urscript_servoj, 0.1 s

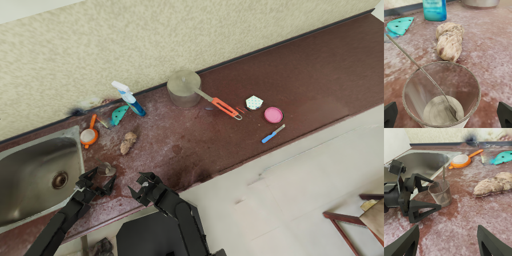R joints 10 20 10 -87 -26 35 8, 457 -130 150, 67 69 -27, 64 -72 -25, 59. L joints 12 -9 -28 51 3 -19 16, 554 44 41, 72 -63 -30, -66 -75 -1, 98. Torso joints 0. Base. Camera 351 -360 773, 37 -7 -92, -29 -95 -5
servoj([0.1696, 0.3516, 0.1710, -1.5264, -0.4506, 0.6116, 0.1341]) # right
rq_move(105) # right
servoj([0.2041, -0.1487, -0.4956, 0.8972, 0.0498, -0.3262, 0.2811]) # left
rq_move(5) # left
set_torso([0.000])
set_base([0.000, 0.000, 0.0000])

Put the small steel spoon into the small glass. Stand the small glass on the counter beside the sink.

rq_move(102) # right
servoj([0.1319, -0.2048, -0.4763, 1.0119, 0.0698, -0.3333, 0.2422]) # left
rq_move(3) # left
set_base([0.000, 0.000, -0.0001])
